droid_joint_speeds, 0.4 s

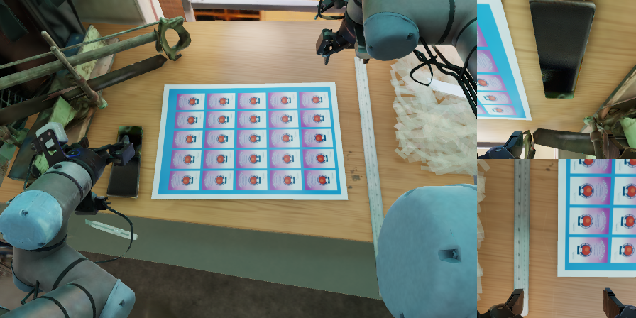R joints 93 -53 70 -113 -90 -1, 748 -150 127, 10 1 -99, -10 100 0, 88. L joints 66 -89 153 -198 -67 -20, 483 377 134, 75 10 -65, -12 99 1, 88. Camera 196 6 802, 37 10 -92, 12 -99 -6

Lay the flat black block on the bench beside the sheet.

done
